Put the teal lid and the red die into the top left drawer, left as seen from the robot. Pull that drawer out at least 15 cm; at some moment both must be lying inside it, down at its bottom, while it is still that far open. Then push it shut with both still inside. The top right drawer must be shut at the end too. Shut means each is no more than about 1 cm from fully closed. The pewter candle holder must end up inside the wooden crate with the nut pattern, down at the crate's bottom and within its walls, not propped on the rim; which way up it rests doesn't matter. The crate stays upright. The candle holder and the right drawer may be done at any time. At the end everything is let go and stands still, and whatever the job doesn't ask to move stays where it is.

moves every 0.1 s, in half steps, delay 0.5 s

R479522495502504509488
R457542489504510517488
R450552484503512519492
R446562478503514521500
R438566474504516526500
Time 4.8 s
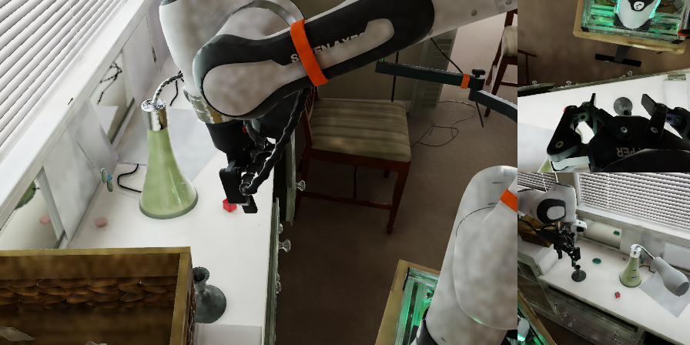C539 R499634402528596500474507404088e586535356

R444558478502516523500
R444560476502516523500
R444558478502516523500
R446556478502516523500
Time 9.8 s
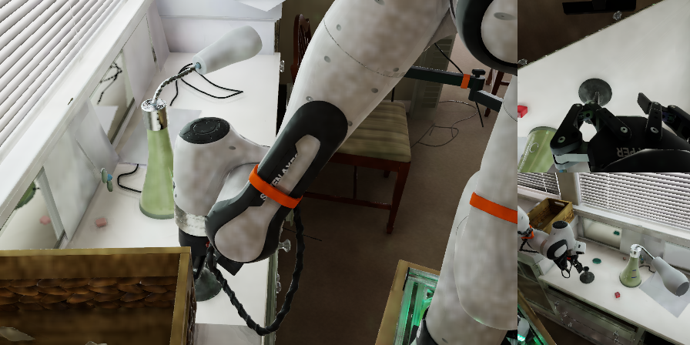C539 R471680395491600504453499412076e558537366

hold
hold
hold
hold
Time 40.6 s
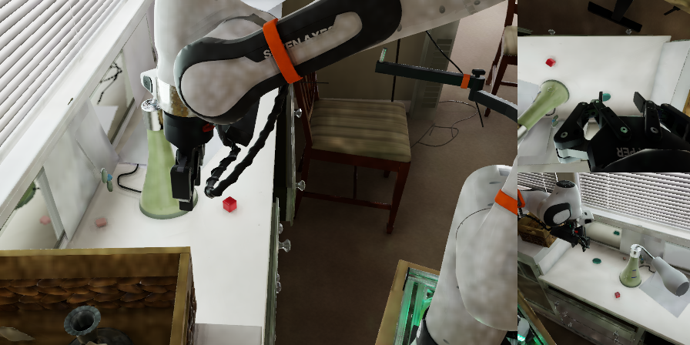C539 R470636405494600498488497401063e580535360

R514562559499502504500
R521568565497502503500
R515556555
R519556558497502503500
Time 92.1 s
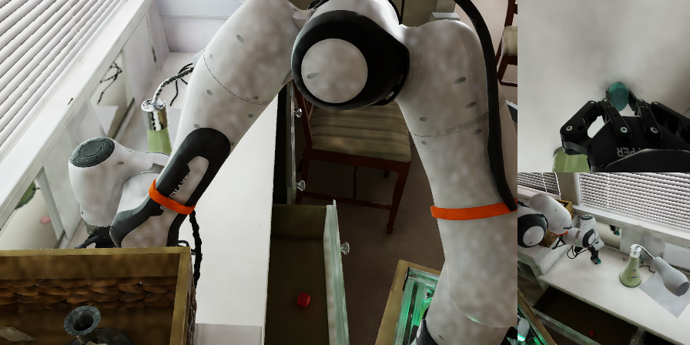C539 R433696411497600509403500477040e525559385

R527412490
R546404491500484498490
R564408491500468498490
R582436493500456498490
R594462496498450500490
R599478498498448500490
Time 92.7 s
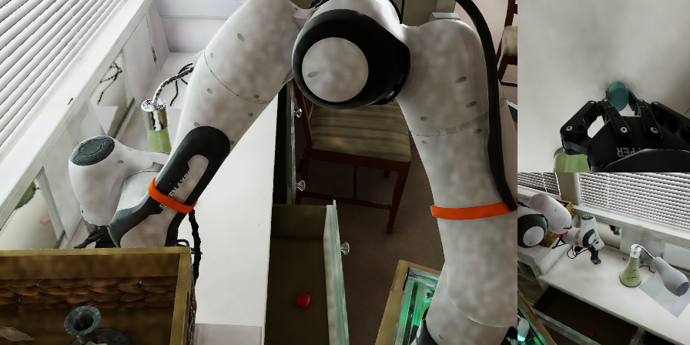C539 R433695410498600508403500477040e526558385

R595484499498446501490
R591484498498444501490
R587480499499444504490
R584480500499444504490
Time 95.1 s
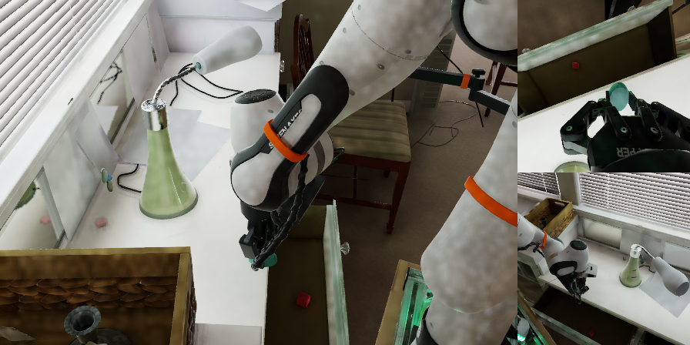C539 R502685414505599490455493411040e564536369

R558550523505506505490
R544546521505506503490
R526562519505504503490
R512576519505502503490
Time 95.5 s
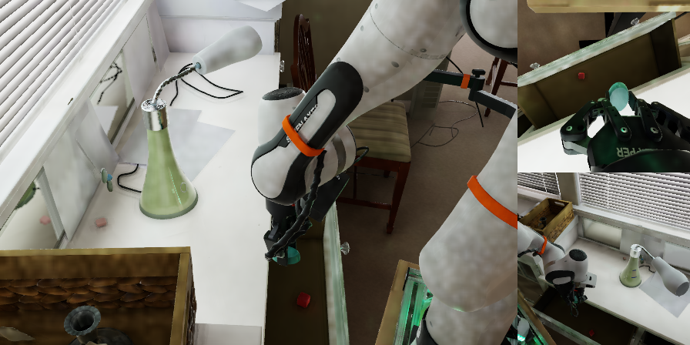C539 R514686417506599487451491413040e567536368

R505592520505500503490
R503580519
R502586519
R498588524506500501490
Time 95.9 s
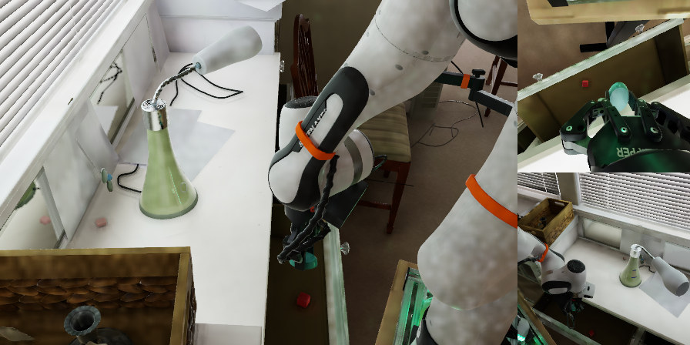C539 R523692418505599486449491415040e566536371

R495596528506498501490
R494582525506500501490
R490588524506500501490
R488592524508500502490
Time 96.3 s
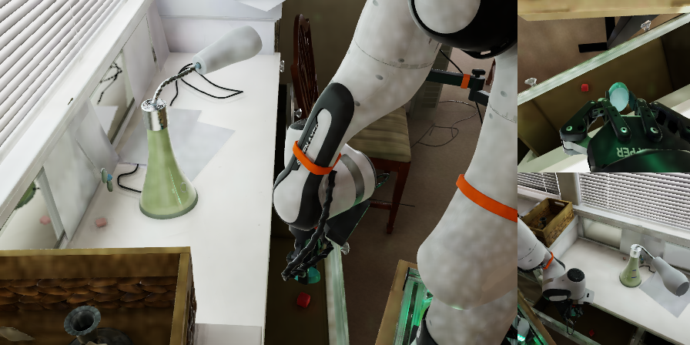C539 R525703417505599486448490415040e560540382

R488582524508498502490
R488586522508498502490
R490588522508498502490
R490590522508498502490
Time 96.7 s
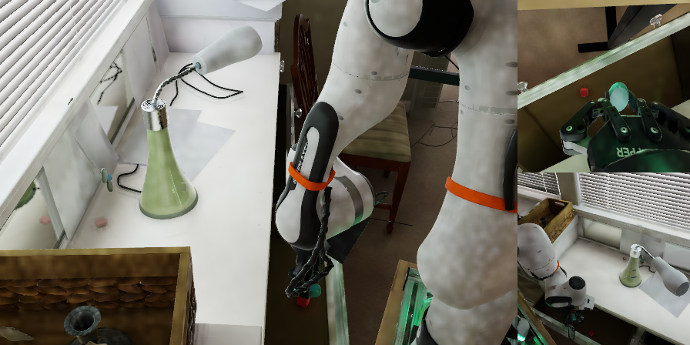C539 R526715417505599485448490415040e552547395

R490594522508498502490
R490592522508498502490
R492584523508498502490
R492572523508498502490
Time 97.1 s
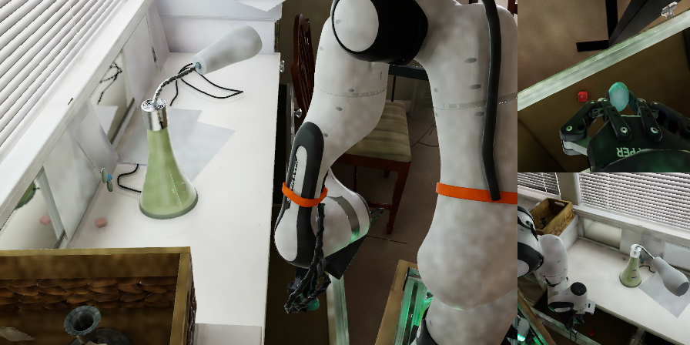C539 R526726417504599485448490415040e545557405

R492550523508496502490
R492540525508496502490
R492532525508496502490
R494528525510496502490
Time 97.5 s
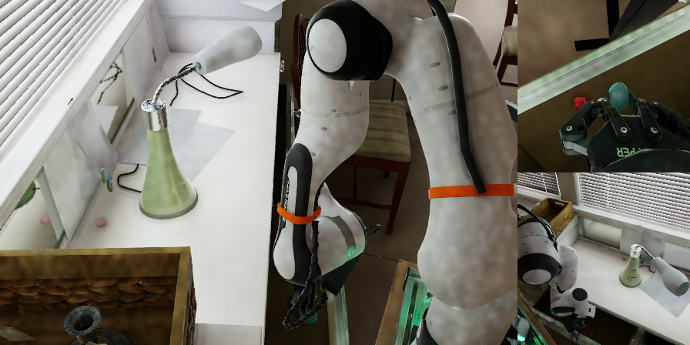C539 R526738417504599485447490416040e540568413

R494526523510496502490
R497524522510496502490
R495524519508496502490
R495524519508496502490
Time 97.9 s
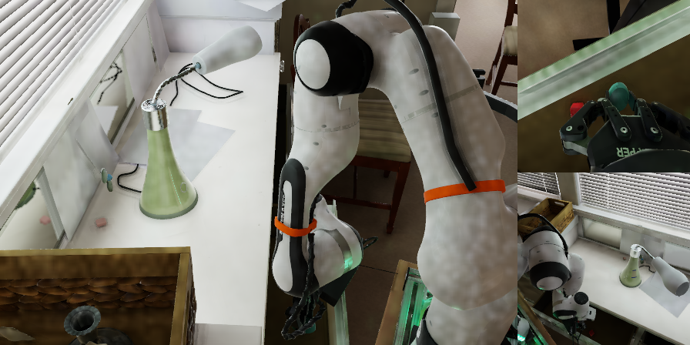C539 R525746417505599484447489416040e537576418

R495520521510496502490
R497514522510496502490
R497508522510496502490
R497504522508496502490
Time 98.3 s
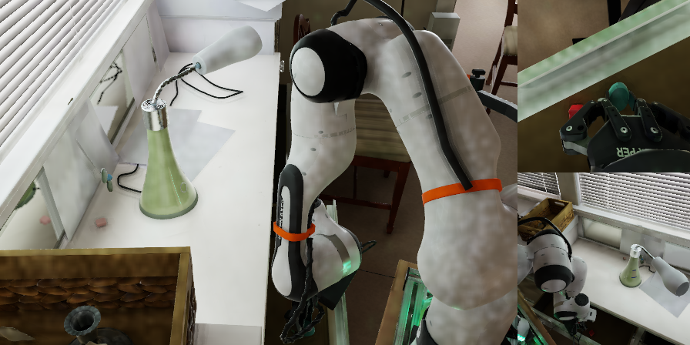C539 R525750417504599484447489416040e536580420

R497502522508496502490
R497500520508496502490
R498500516508498502490
R498502508
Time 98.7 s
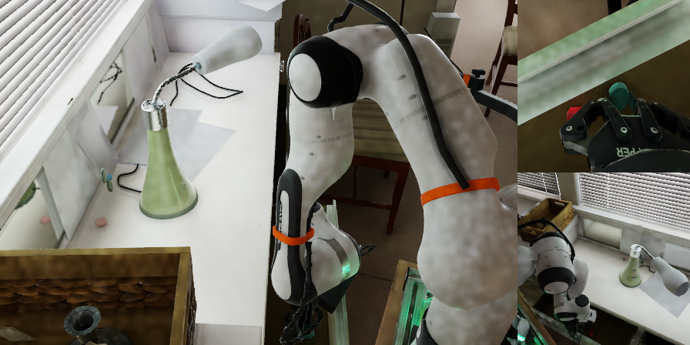C539 R525752417504599485447489416040e535582421

hold
hold
hold
hold
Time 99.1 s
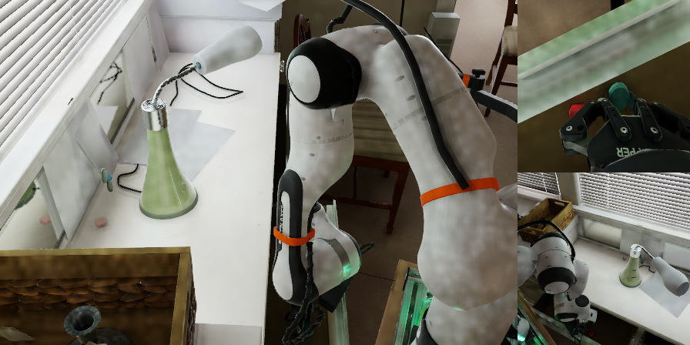C539 R525753419504599487449490415040e535583421

hold
hold
R500498500500500500520
R500498500500500500520
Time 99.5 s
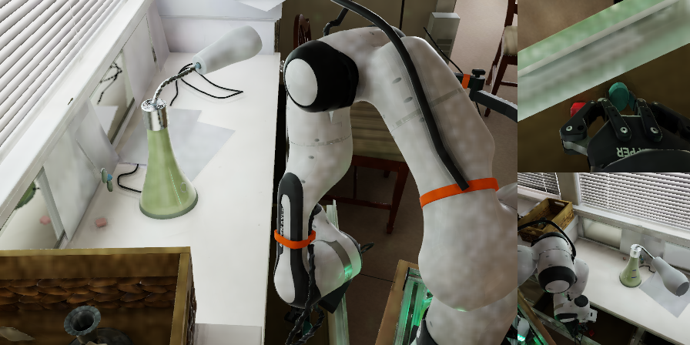C539 R525753420503599489449492414040e534583420

R500498500500500500520
R500498500500500500513
hold
hold
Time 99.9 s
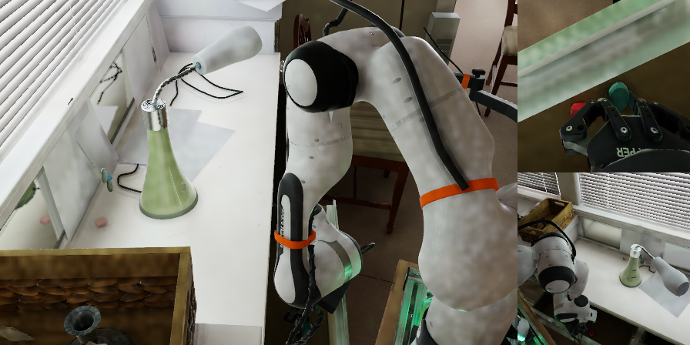C539 R525753420503599489449492415040e534584420

hold
hold
hold
hold
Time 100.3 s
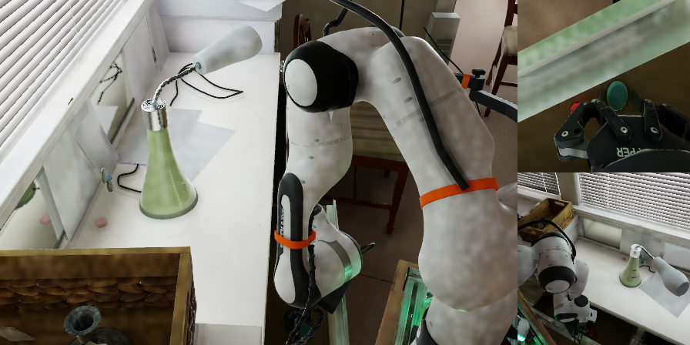C539 R525753420503599489449492415060e534583420

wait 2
R500450500
R500402500
R502358499498500500460
R506326493497500497460
R507358487497500497460
R512354484496500499460
R517352480496500499463
R536360511500496500472
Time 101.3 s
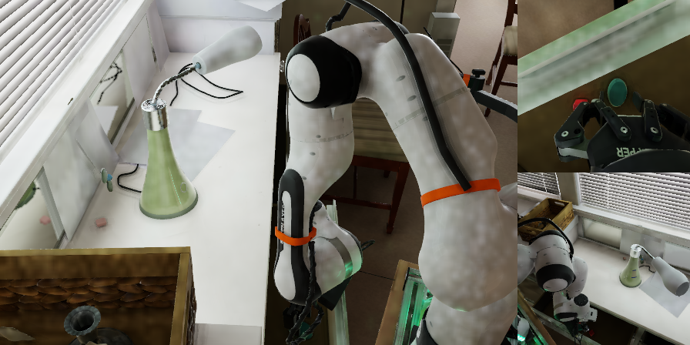C539 R524749421503599490449493414058e535579418

R554368546505494503482
R566404568509492504491
R572440577509488504500
R570470575508486502500
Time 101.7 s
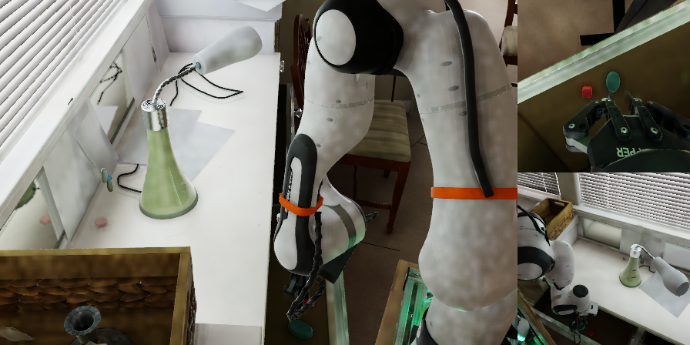C539 R524729422503599490449493414023e543560407

R553488554504488501500
R546496557505488503500
R542496570507486504500
R545498585511486505500
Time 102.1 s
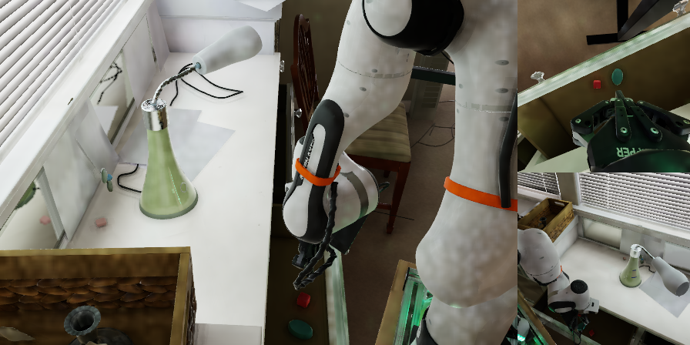C539 R528713430501600494450496414000e555547397

R536500571507488504500
R539504574507488504500
R540508578509486504500
R542510589511486507500
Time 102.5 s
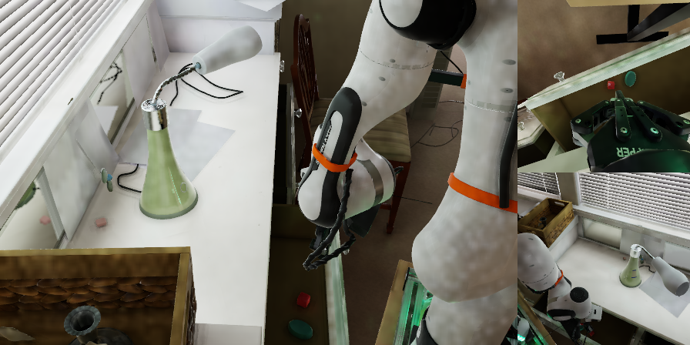C539 R537710439500600498453498412000e560546397

R534512572507488506500
R533512574507488506500
R534512578509486506500
R538510588511486507500
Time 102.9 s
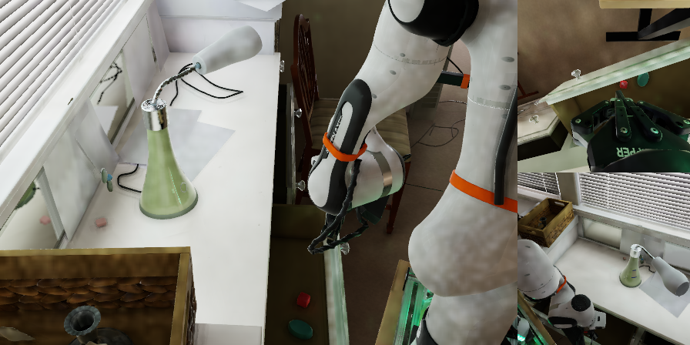C539 R543709449499600503456502410000e564546399

R531510574509488504500
R533514576509488504500
R532518580511486507500
R536520589511484507500
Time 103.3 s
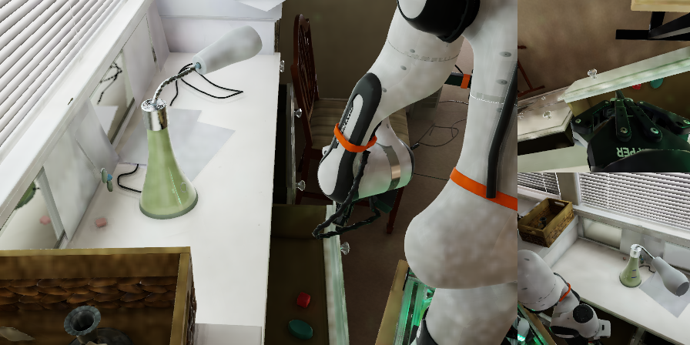C539 R550708459497600508460505409000e569548403

R529520573509488506500
R525544566507490506500
R516566560507490506500
R514586559507490506500
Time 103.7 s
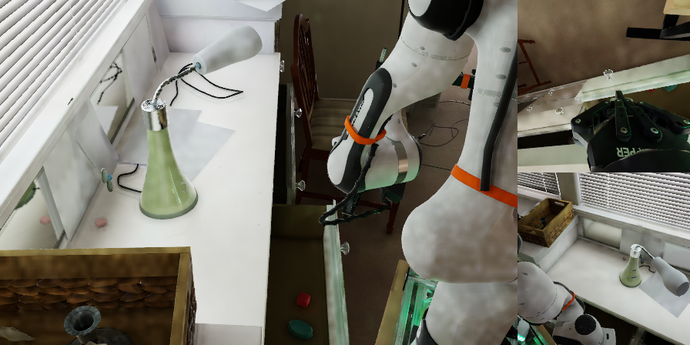C539 R556708469495599513463510408000e574550407

R509574548505492505500
R508584535503492503500
R504592526501494502500
R501602521502494500500
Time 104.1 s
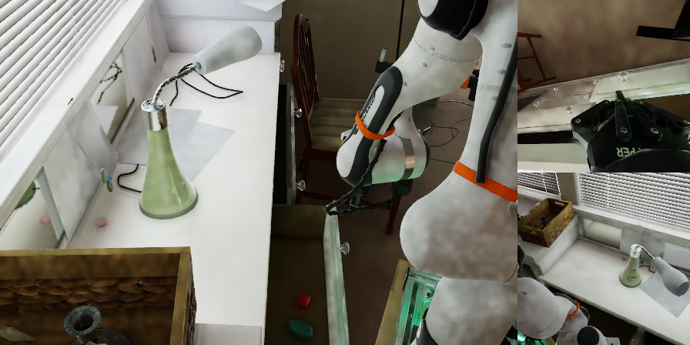C539 R561710479492598517466513407000e580554412

R500586518
R483580518502494500500
R471574518
R462552520
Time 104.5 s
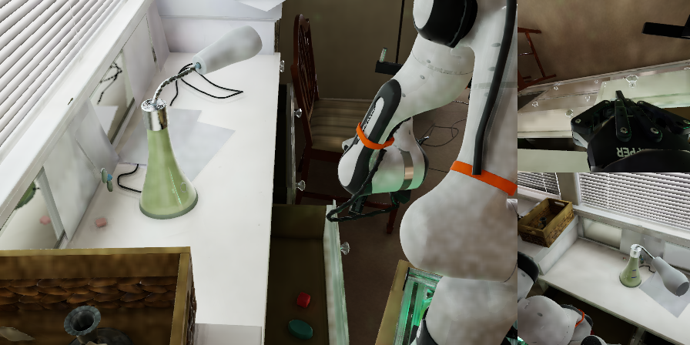C539 R562720483490598518468514406000e582563420

R456536520
R437522522504500509500
R422512522506502518500
R432510518506502518500
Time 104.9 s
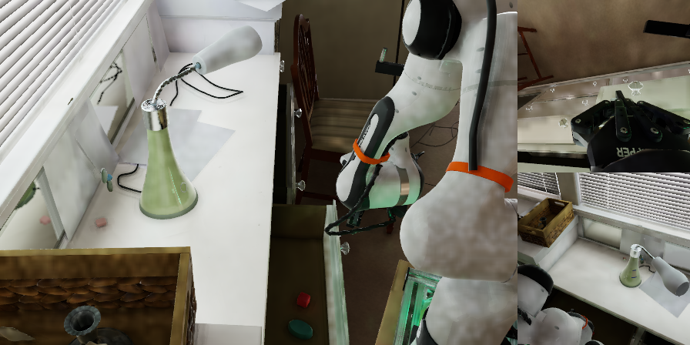C539 R561731484489598518468513406000e581572427

R415510520506502524500
R402510521507502531500
R413510520507500529500
R402508521507500531500
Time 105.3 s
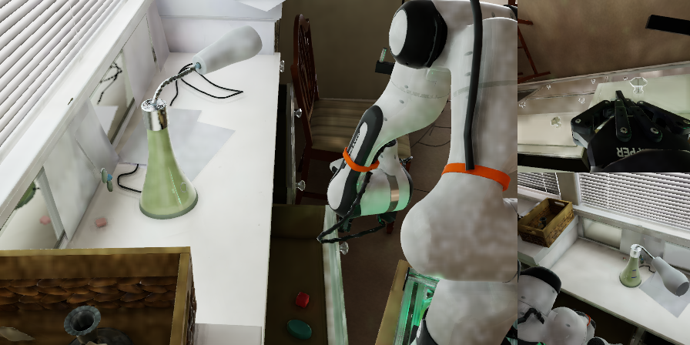C539 R555735485488598518471514405000e578576430

R396508522508500533500
R410506521507502529500
R402506521507502531500
R396504522508502533500
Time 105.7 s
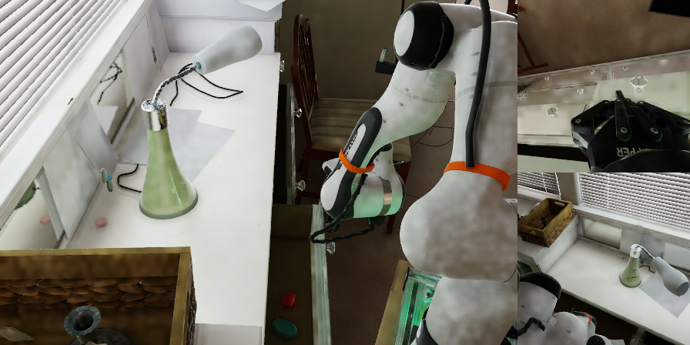C539 R546736486479596520469513406000e581579432

R408504521507502529500
R402504521506502524500
R402502521503502519500
R417502521502502515500
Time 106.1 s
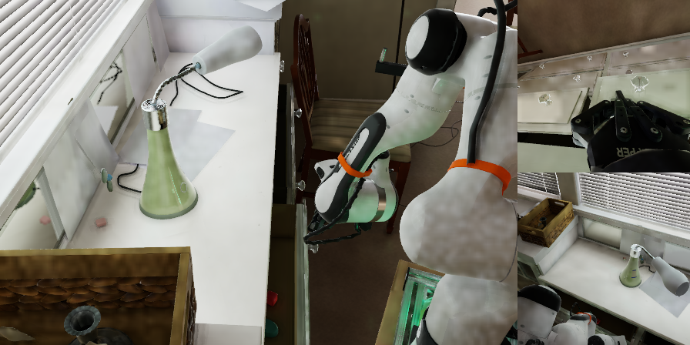C539 R535736487468592523468512406000e587585434

R421502520501500511500
R427500519502502507500
R444500517
R449500516
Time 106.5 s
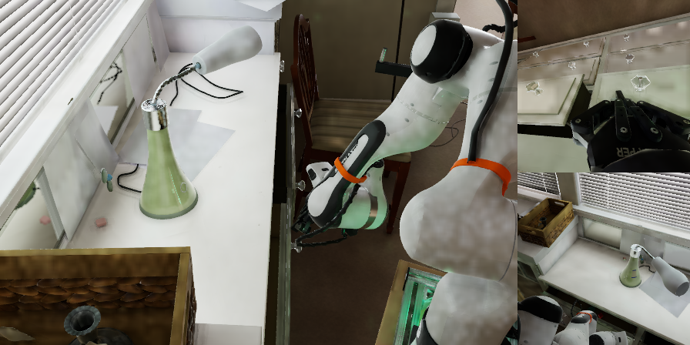C539 R524736488458587525467511406000e590591436

R453502517
R457502516
R459504517
R463504516
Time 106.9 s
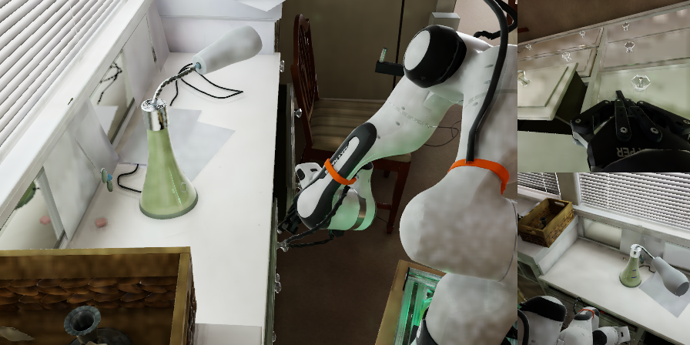C539 R515736488455586525467510406000e588594437

R461502515
R455500516
R449500514
R449498514
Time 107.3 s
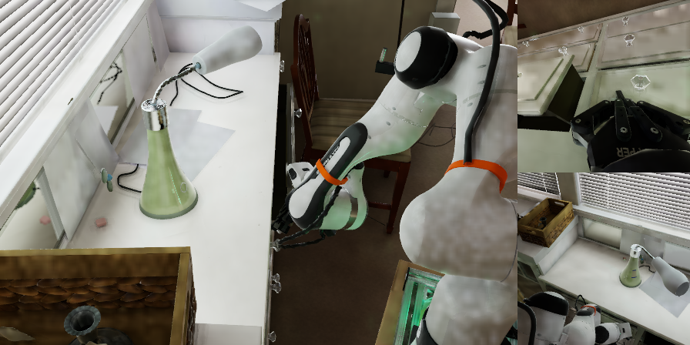C539 R510736489455586525467510406000e584595438

R447498514
R448496512
R448494512502500507500
R448494512502500507500
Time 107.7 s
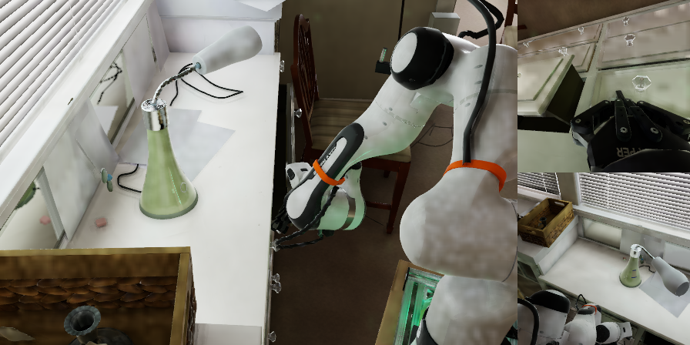C539 R510737489455586525467510406000e583595438

R448494512502500507500
R448494512502500507500
R448494512502500507500
R448494512502500507500
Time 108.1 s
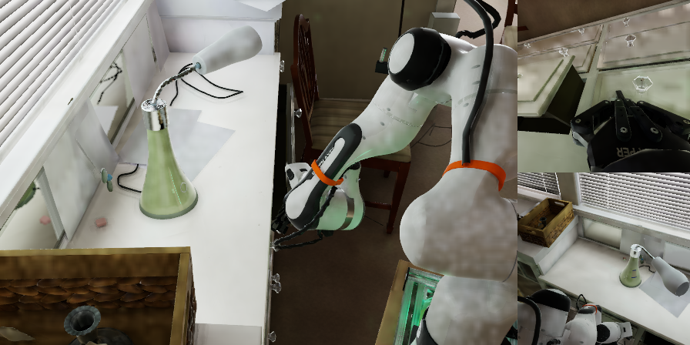C539 R510737489456586525466510406000e581595438

R478494513502502499500
R509494515502504492500
R539494518504508484500
R541494516503508486500
R564490516502508482500
R581490514501510480500
R600490512500510475500
R577488505499508479500
R570486517498508481500
R567486531498508481500
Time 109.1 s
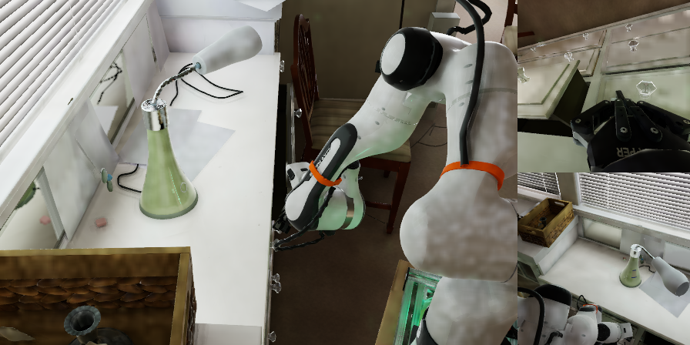C539 R513738491461588527465513407000e578593438

R573490545497508479500
R562492565496506484500
R543494583496504491500
R528498594497504495500
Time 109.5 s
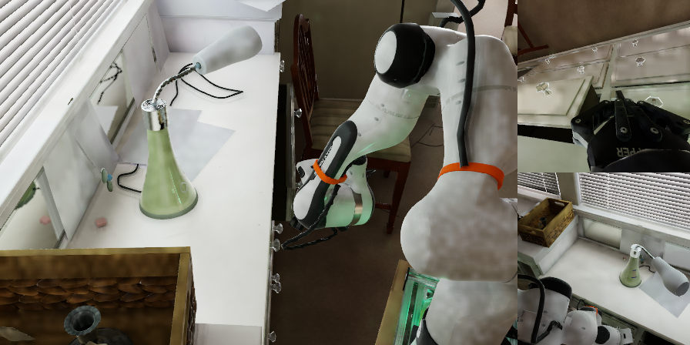C539 R525738494470591530463518409000e575589436

R518502570
R511508573
R504516577
R500520591
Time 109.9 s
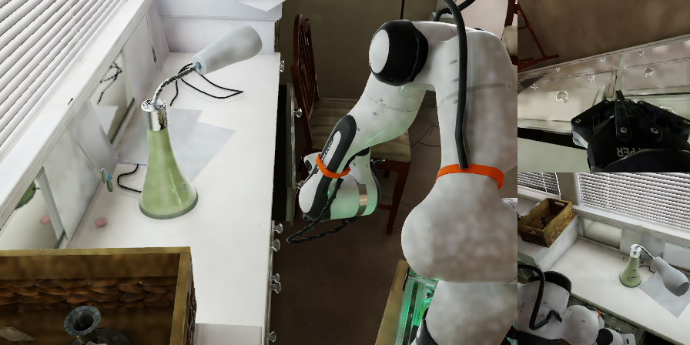C539 R535737501478593531463522410000e572587435

R486522575
R472522555
R459522531
R453522517
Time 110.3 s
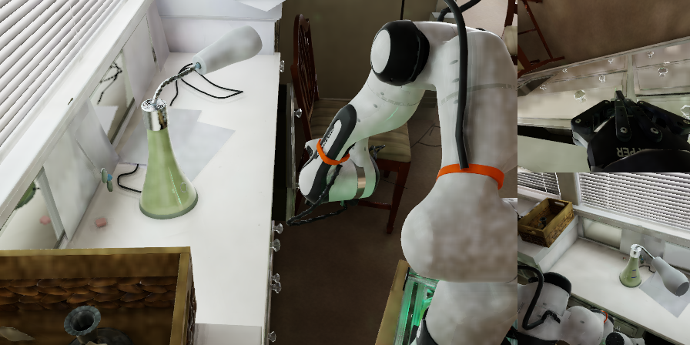C539 R537734512481593532462523410000e573587435

R448520512499498514500
R450518510500498527500
R452516511503498540500
R450514512506496549500
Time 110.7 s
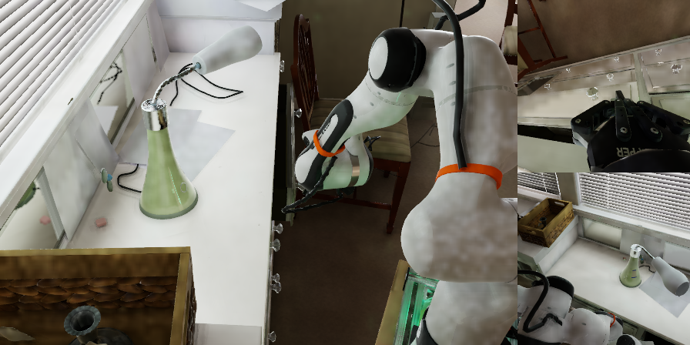C539 R536734522481593532461523411000e573591437

R436512517509496539500
R425510521508498527500
R427508521506498516500
R421504520506498510500
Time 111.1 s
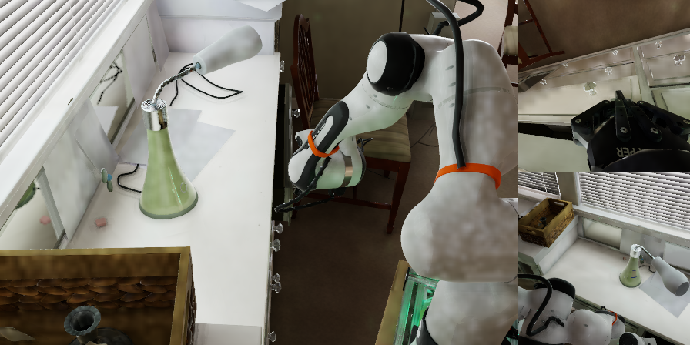C539 R529735523476592531461520410000e575594438

R421500518504498507500
R432500516505498505500
R440500516
R451502515
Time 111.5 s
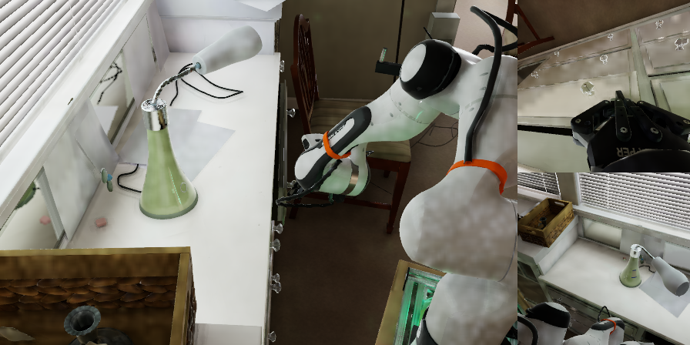C539 R524736523461586532458515410000e588602439

R459504515501504504500
R466504514501506504500
R500500500500500500500
hold
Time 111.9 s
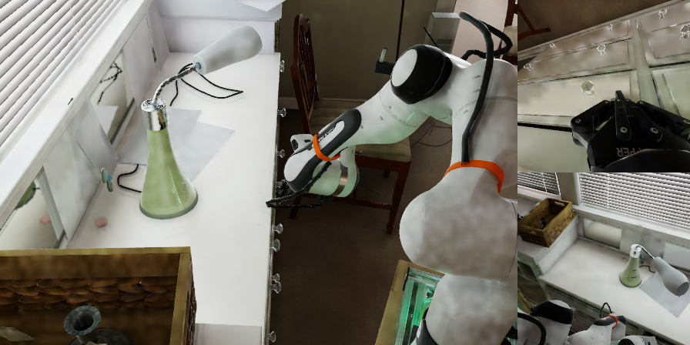C539 R516736524459585532461515409000e584605440

hold
hold
R528494495
R558490492
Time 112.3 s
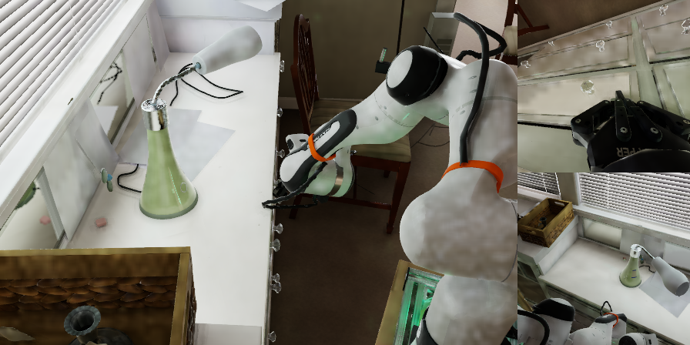C539 R513736524458585532461515409000e583605440

R581484487
R600474479496500493540
R599466475491500485540
R588462470490498481540
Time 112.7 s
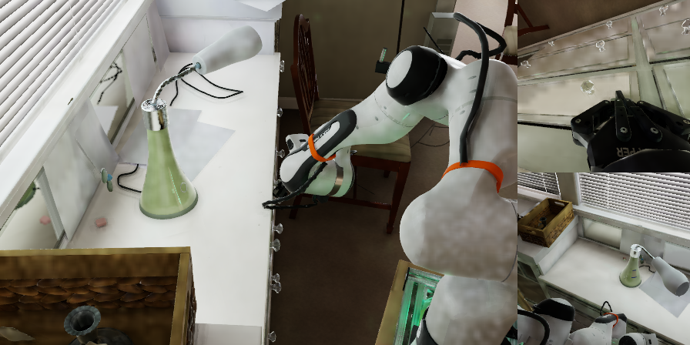C539 R513736524458585532461516409000e583605440

R559466471490496483540
R550468471488498483540
R546474472488500483540
R546480474488502483540
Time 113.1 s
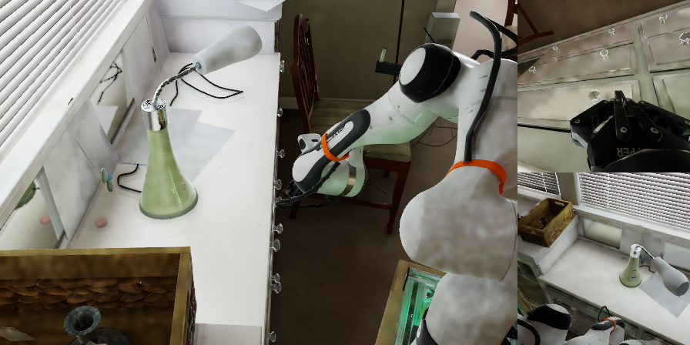C539 R524736524460585533460516410008e588603439

R541480477489502485540
R534482478489502487531
R532484479491502487522
R530486481490504489514
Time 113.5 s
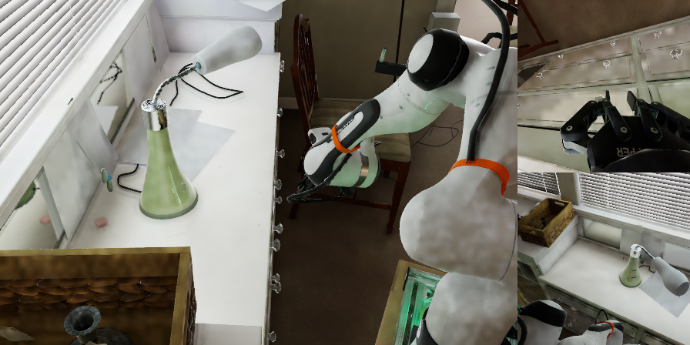C539 R533732523466589530462516409043e590596437

R529486482490504489505
R527486482490504489500
R523488483492502492500
R516488483493502494500
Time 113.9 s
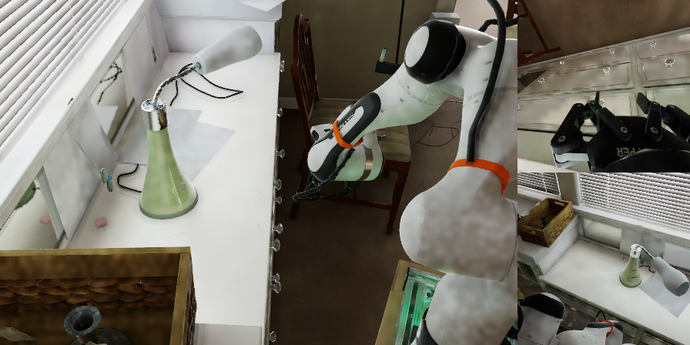C539 R537730521471592528464516408079e588590436

R512492484493504496500
R510494486495504497500
R509494488495504497500
R507494487494502499500
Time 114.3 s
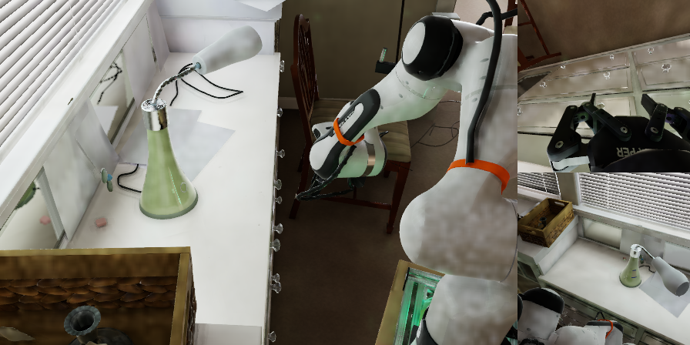C539 R540729520475593526464516408087e586588435

R505494489
R504494493
R503496497
hold
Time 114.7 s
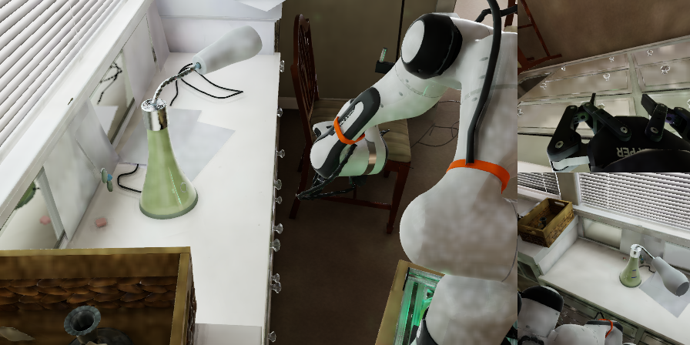C539 R541728520476594526464516408087e586586435

hold
hold
hold
hold
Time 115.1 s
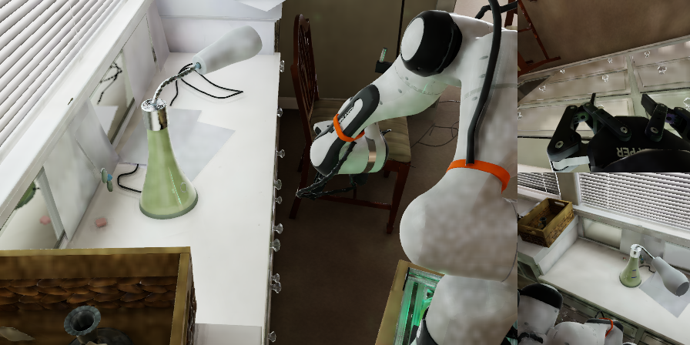C539 R542728519477594524463514408087e585585434

hold
hold
hold
hold
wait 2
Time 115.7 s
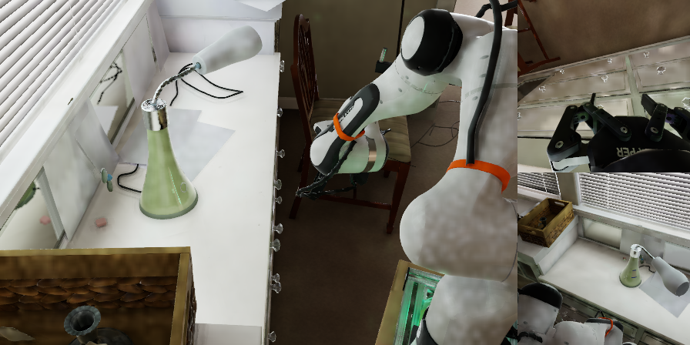C539 R542727518477595523463514408087e585584434

hold
R498502501
R496502501
R496502501
R496504501
